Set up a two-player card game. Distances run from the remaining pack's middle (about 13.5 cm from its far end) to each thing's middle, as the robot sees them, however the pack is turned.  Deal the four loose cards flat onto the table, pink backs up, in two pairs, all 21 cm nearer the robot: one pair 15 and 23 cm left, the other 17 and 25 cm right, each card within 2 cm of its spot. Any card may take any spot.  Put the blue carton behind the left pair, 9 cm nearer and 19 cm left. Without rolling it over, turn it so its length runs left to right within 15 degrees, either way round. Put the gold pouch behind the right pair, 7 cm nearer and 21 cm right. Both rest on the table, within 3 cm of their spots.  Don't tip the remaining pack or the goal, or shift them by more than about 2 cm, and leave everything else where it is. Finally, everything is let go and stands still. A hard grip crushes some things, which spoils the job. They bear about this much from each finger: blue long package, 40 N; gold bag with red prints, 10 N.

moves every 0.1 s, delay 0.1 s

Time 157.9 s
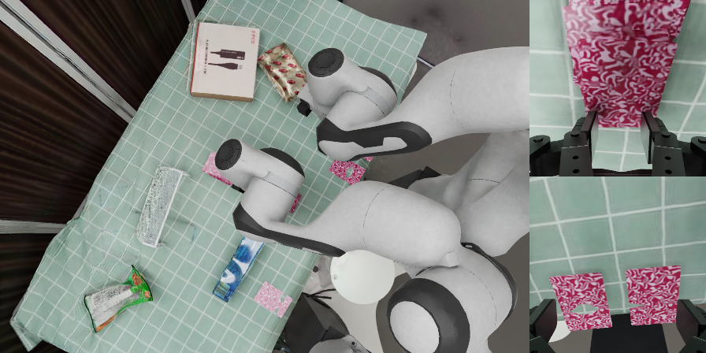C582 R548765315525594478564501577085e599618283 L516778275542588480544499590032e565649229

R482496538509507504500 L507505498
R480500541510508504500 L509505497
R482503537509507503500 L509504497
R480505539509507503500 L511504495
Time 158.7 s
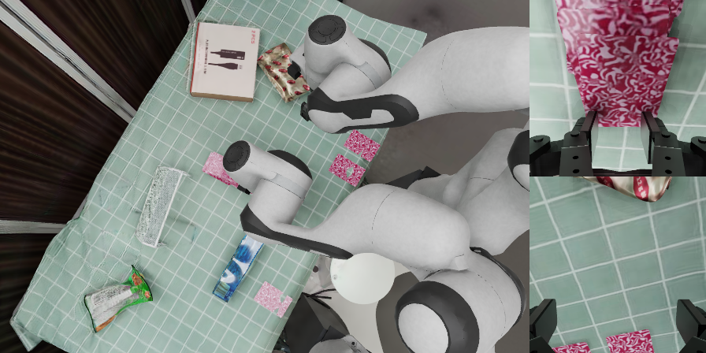C582 R537763336512599488573500568085e594620287 L519779274541589480545499589032e567648227

R478504534507508504500 L513504493
R476504536506508504500 L510502494
R474504538507508505500 L508500495
R476504534506508504500 L506499496
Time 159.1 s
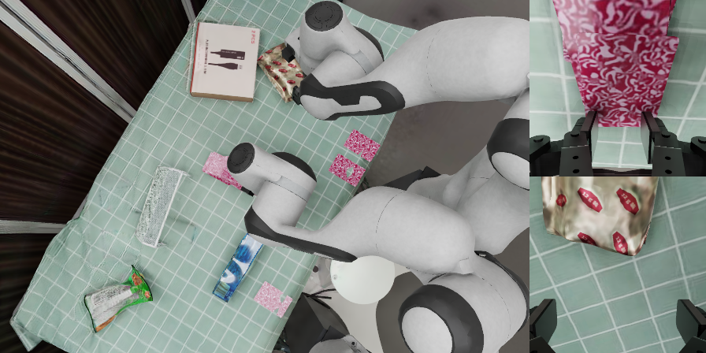C582 R531763346507599493577499564085e589621290 L521779273541589480545499589032e568648226

R475504537506508504500 L505498497
R474504539506508504500 L504497498
R476503535505507504500 L503496498
R475503537504506503500 L503497499500498501540
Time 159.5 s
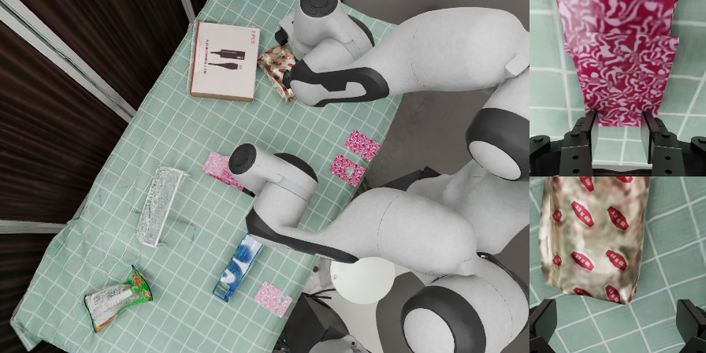C582 R525763356503600497581500559085e584624294 L522779272541589479545500589032e569647226

R475503536503504502500 L503497499500498501540
R475503535503503502500 L502497500500498501539
R478503531502502501500 L502498501501498500526
R481503526 L503499501501499500513
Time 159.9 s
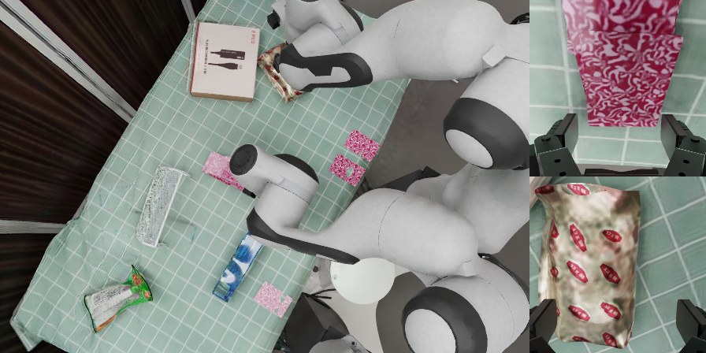C582 R519763366500600500583500556085e579627297 L522779271541589479545500590067e569647225

R483502520 L503500500
R485501516 L503502500
R487500512 L503503500
R488500510 L502505500
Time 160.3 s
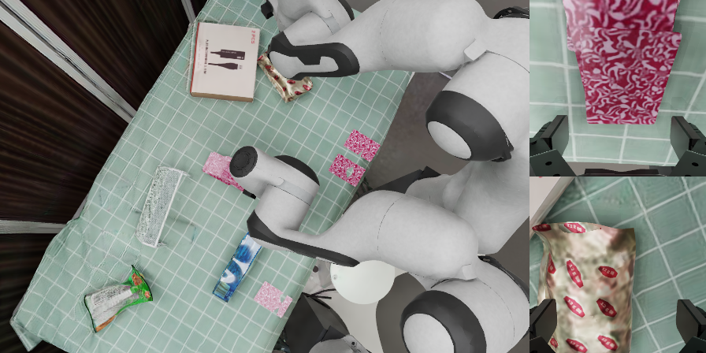C582 R516764373501600500583499555085e575630300 L522778271541589481544499590074e568646225

R489499509 L502505500
R489499508 L501506501
R489499509 L501506501
R490500507 L500506501
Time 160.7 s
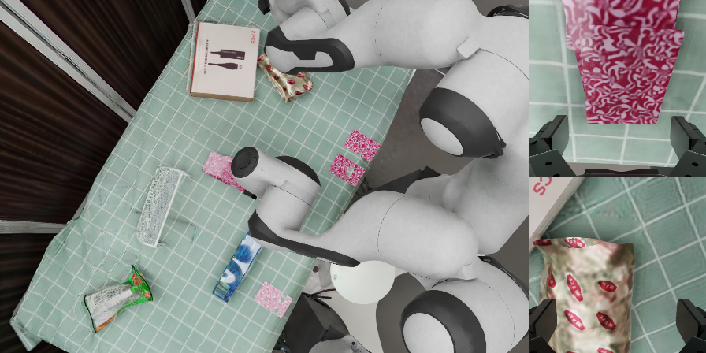C582 R514764375501600500583499555085e574631302 L523779271541589480544499590074e568646225

R492500504 L500506502
R493500502 L500505502
R494500500 L499505502
R494499500 L499504502
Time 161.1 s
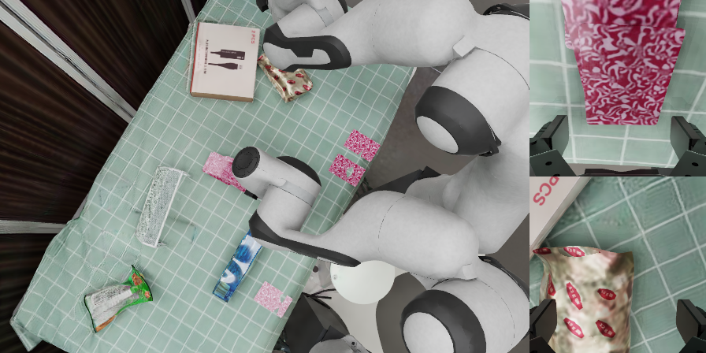C582 R513764377501600500583499555085e573632303 L523779271541589480544500590074e568646225

R494499500 L499504502
R495499500 L499504502
R497499500 L499504502
L498502502
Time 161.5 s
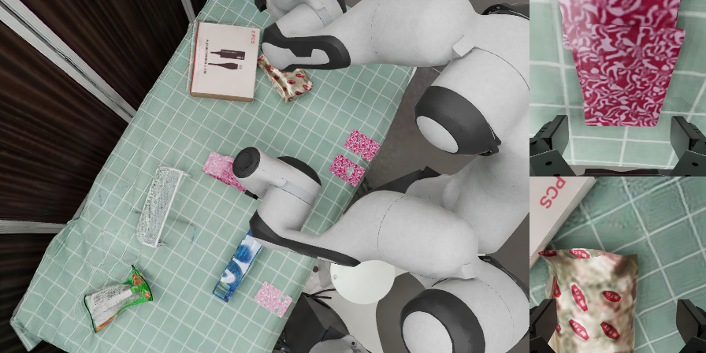C582 R512764377500600500583500555085e573632303 L523780271541589480544499590074e568646225

L498501502
L498500502
L499500503
L499500503
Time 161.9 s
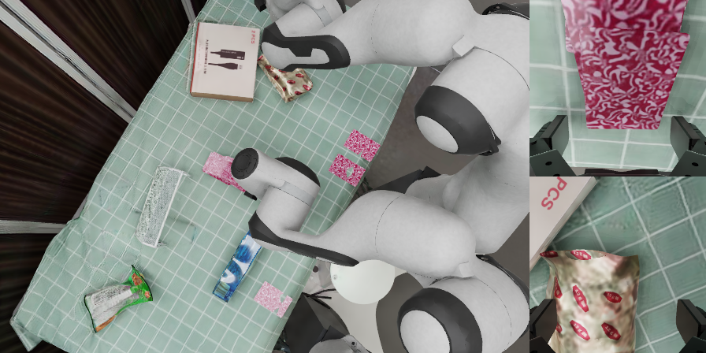C582 R512764377500600500583500555085e573632303 L523780271542589481543499590074e568646225

L499500502
hold
hold
hold
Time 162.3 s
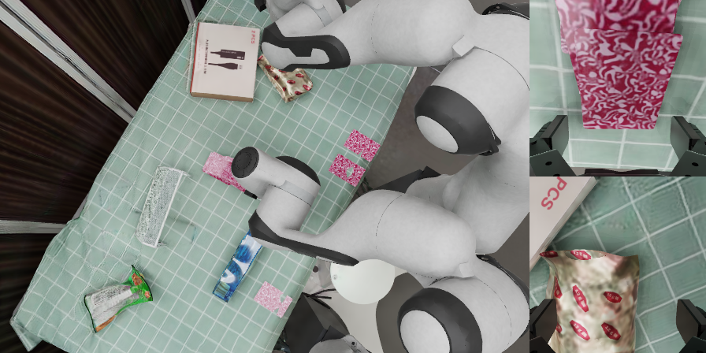C582 R512764377500600500583500555085e573632303 L523780272541589481544499590074e568646225

hold
L501502499499502500500
L502504498499503500500
L502504498499503500500
L501503498
L499502498
L498501498
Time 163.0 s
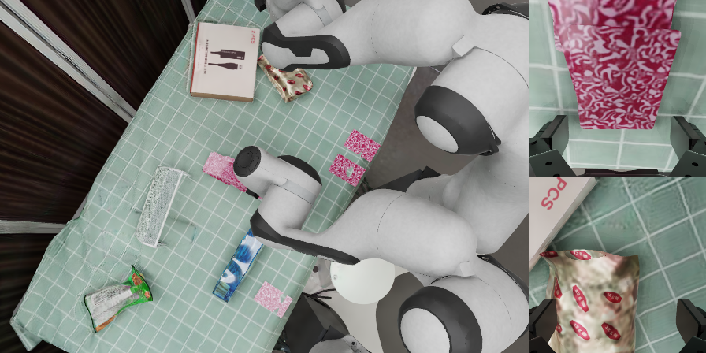C582 R512764377500600500583500555085e573632303 L524781272541589480545499590074e568647225

L498500498
L499500498
L499500498
L499500498
hold
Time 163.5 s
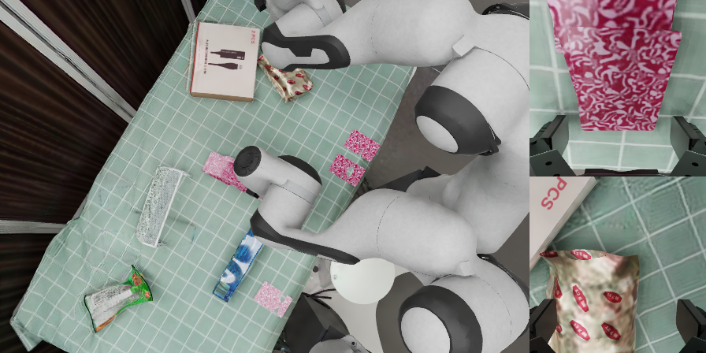C582 R512764377500600500583500555085e573632303 L524781271541589480545499589074e568647226

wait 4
L500498499
L499496499
L499496499
L499497499
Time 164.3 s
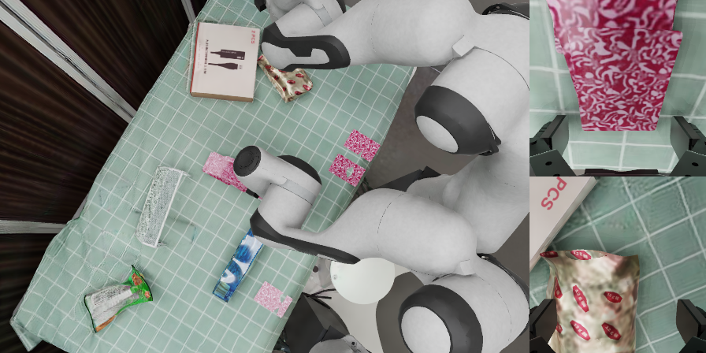C582 R512764377500600500584500555085e573632303 L524781271541589479546499589074e568647226

L500498499
L501498499
L501498499
L501498499
L501498499
L501498499
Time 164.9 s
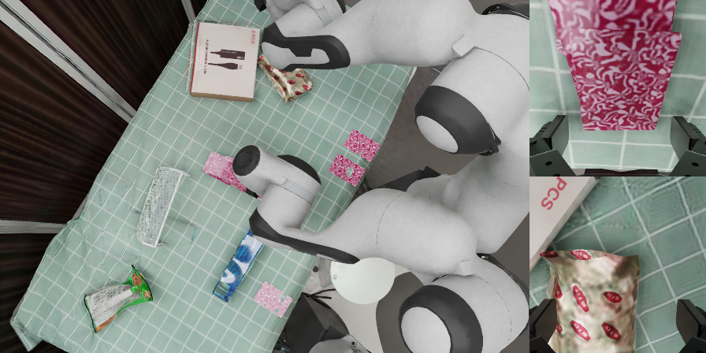C582 R512764377500600500584500555085e573632303 L523781271541589479546499589074e568647226

hold
hold
hold
hold
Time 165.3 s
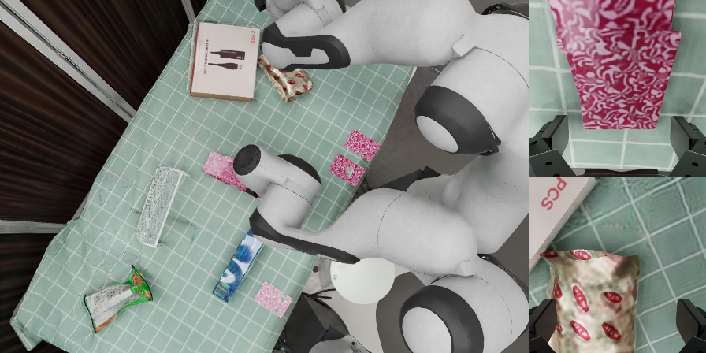C582 R512764377500600500584500555085e573632303 L523780271541589479547500589074e568647226

hold
hold
L501500499500499500475
L501500499500499500475
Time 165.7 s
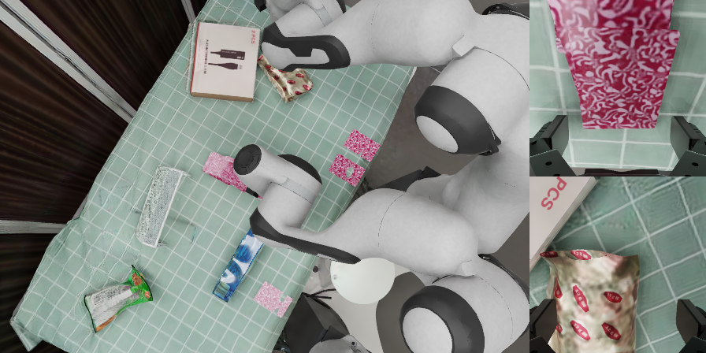C582 R512764377500600500584500555085e573632303 L523780271541589479547500588072e568647226

L501500499500499500478
L500500498500500500493
L501502497
L501502498
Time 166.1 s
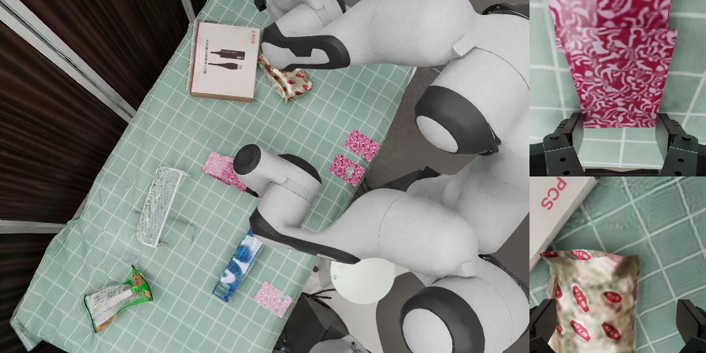C582 R512764377500600500584500555085e573632303 L523780272541589479546500589052e568647225

L501501499
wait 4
L501496499
L501491499
L500482495
L498473491
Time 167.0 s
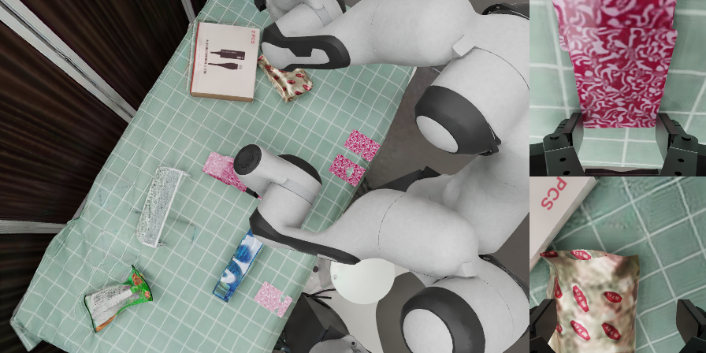C582 R512764377500600500584500555085e573632303 L523780271540589478547500588052e569646225

L498475493
L500480496501498499490
L502487499501497498490
L502492500
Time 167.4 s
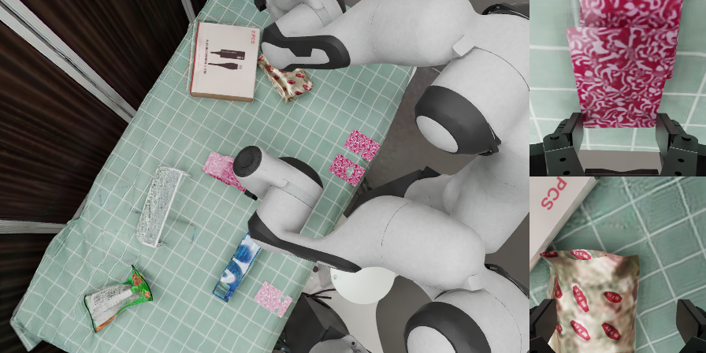C582 R512764377500600500583500555085e573632303 L523775269540589478548500588052e569643222

L500494501
L499495501
L500495502
L501495502
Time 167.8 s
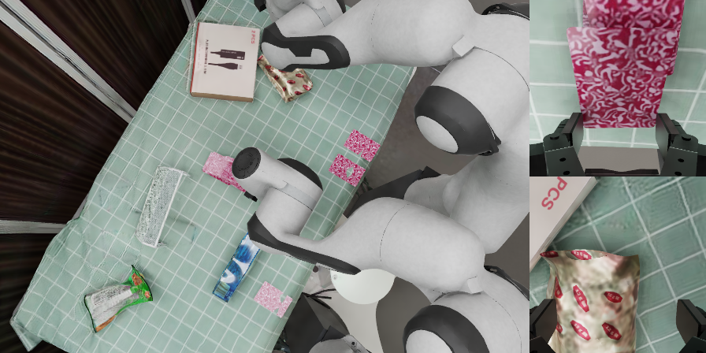C582 R512764377500600500583500555085e573632303 L523774268540589479546500589052e568642221

L501496501
L501498500
hold
hold
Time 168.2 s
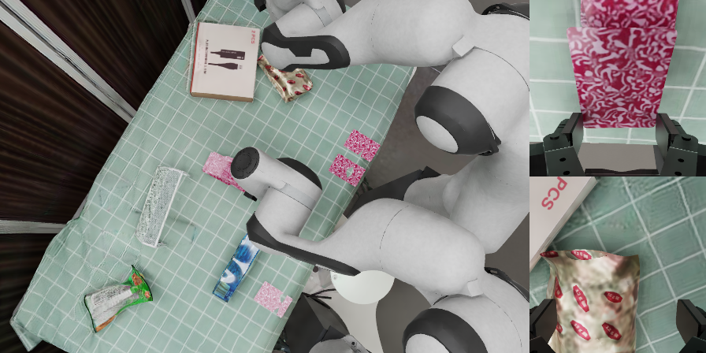C582 R512764377500600500583500555085e573632303 L523773269541589480546499589052e568641220

hold
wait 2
R496501511500506500460 L501501497
R491502522500513500460 L502501493
R486504532500518500460 L504500489
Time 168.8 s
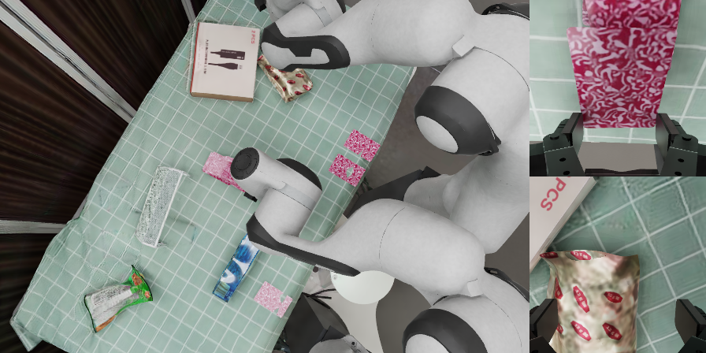C582 R512764377500600500585500553076e572633303 L523773268541589479546500589052e568641220

R483509540500520500470 L506500486
R483521537500514500484 L507499483501501500490
R485533531499508500500 L508499481
R489537522499504501500 L507500480502502501490
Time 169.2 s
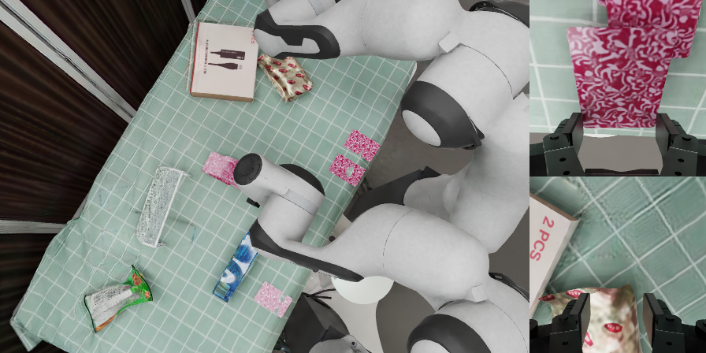C582 R509765385501600501592499538039e569636306 L525773264542588478546501589052e569640218

R492536515 L507500479503502501490
R493527511 L506500479503503501490
R493519509 L505500479503503501490
R492510508 L504500479503503500490
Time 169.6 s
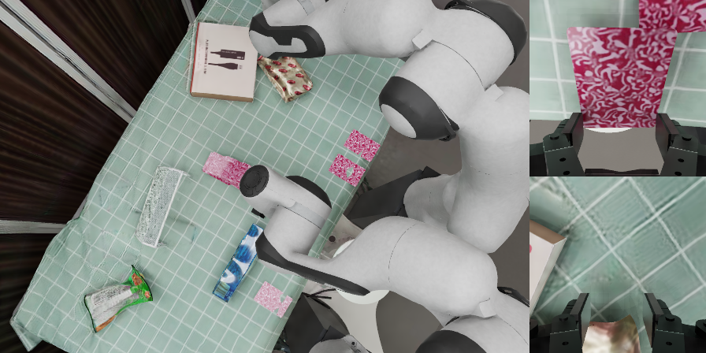C582 R508774387502600500593498536039e564642310 L528773257541588477546502589052e570637214

R492505508 L502500479503503500490
R494503506 L500500479503503500490
R495504503 L499500479504504500490
R498505497 L497501479504504501490
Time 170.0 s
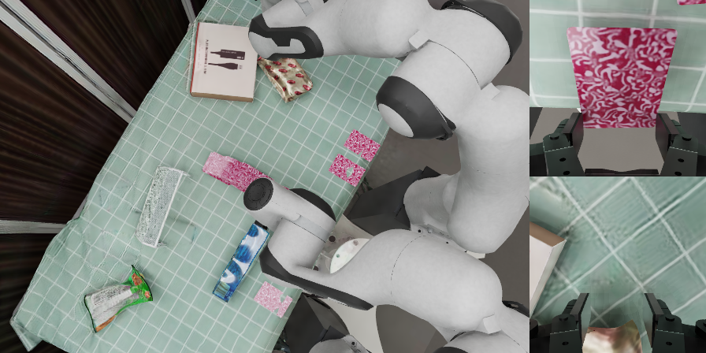C582 R508775387502600500593498536039e563643311 L529773250541588476547502588052e570634210

R501506490 L496501479504504501490e500492486
R505507483 L494501480504503501490e500493488
R509506477 L492501480503503501490
R511503472 L489501481503503501490
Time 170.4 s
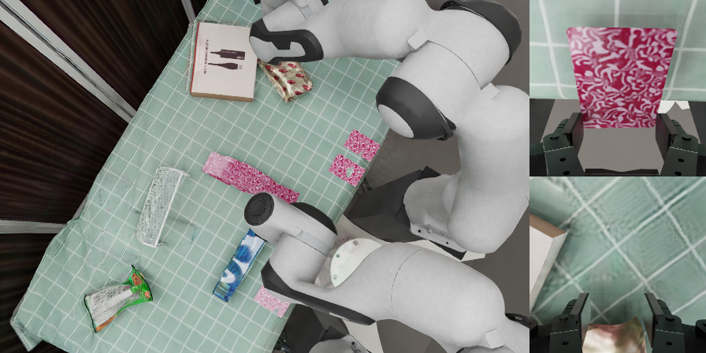C582 R508777385502600500593498536039e563643310 L529773242541588475549502587052e570632206

R511498469 L488501482504503501490
R511495468 L486501484504503500490
R512494467 L485501484504503500490
R512494468 L484501485504503500490
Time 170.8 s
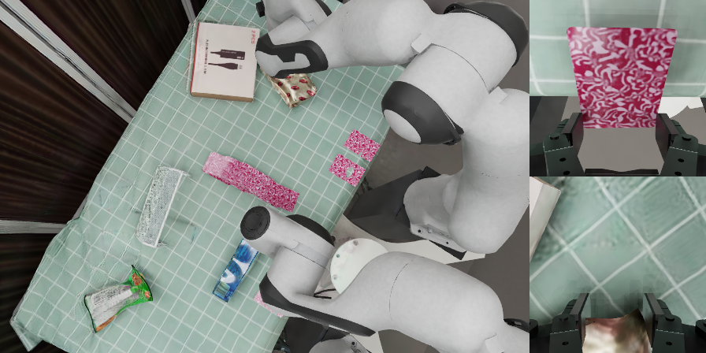C582 R511779378502600500593498536039e564640308 L527774235540588475550502586052e570631205

R513494468 L483502486504503501490
R513494469 L484502487504503501490
R513494469 L484503488503502501490
R513494469 L485503490503502501490e497501503
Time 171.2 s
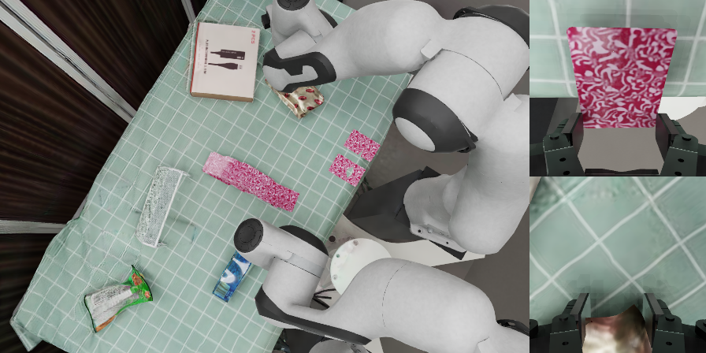C582 R514779369502600500593499536039e567637304 L524774229540588474551502586052e569631204

R513494469 L485504492504502501490
R513494469 L484505494504502501490
R513494469 L484506496504501501490
R513493469 L485507498503501501490
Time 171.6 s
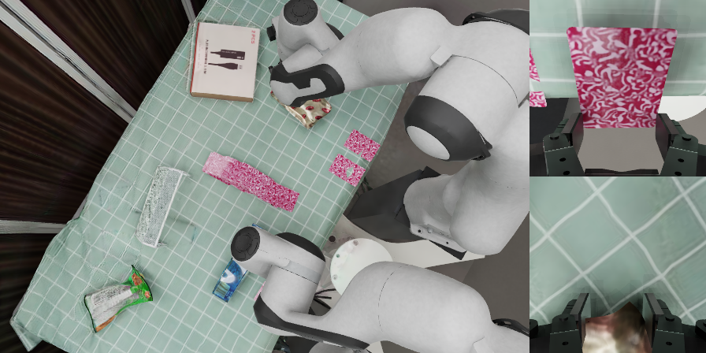C582 R517779361501600499593499536039e569634301 L523775225540588474552501585052e568631205

R513493469 L486508499503501502490
R513493469 L488509502503501502490
R513493470 L489509503503501502490
R513493471 L491509504503501502490
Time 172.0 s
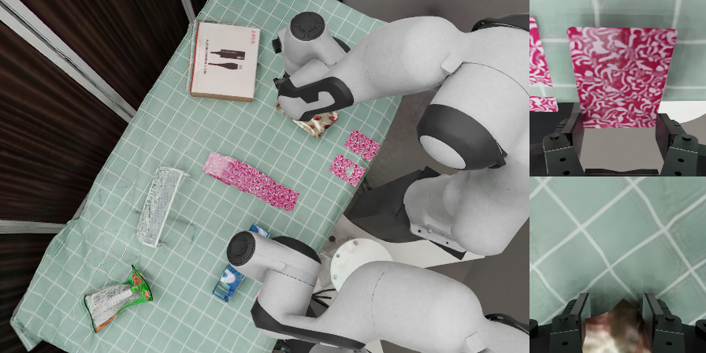C582 R521779353501600499594499535039e572631298 L521776223541588474552501586052e567631206

R513493472 L491509505504501502490e502508513
R511493476 L491509507504501502490e504509513
R509494480 L491509507504500502490
R506494487 L490509507504500502490
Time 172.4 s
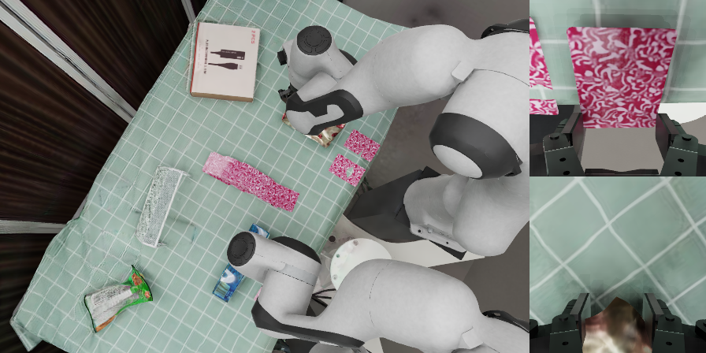C582 R524779346501600499594499535039e575628295 L521777223541587474552501585052e566631207

R504494493 L488509507504500503490
R501493501 L488508507504500503490
R498492506 L488507507503501503490
R497483509 L488506507503501503490
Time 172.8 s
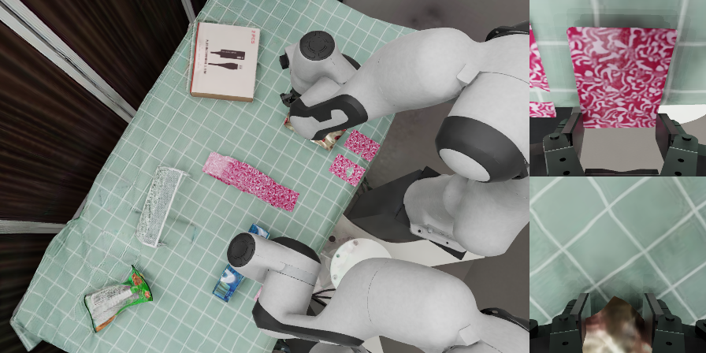C582 R524779344501600499594500535039e576627294 L522778223541587474552501585052e566631208

R497478511 L488506507503501503490
R498477511 L488506508503500503490
R499476509 L488505506502500503490
R500478507 L490503505
